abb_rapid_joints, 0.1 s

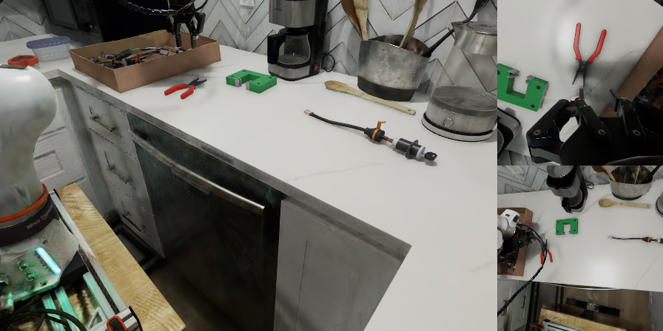R joints 72 26 -54 -93 22 110 -17, 579 302 128, -2 -1 -100, -52 85 0, 42. Camera 37 -607 392, 54 61 -58, 75 -67 -2
MoveAbsJ [72.0,26.4,-53.7,-93.2,21.6,109.5,-17.4], vmax, fine, tool0;
g_MoveTo 42.4;

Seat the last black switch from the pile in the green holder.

MoveAbsJ [69.7,23.5,-53.6,-96.8,19.6,112.6,-24.6], vmax, fine, tool0;
g_MoveTo 42.1;
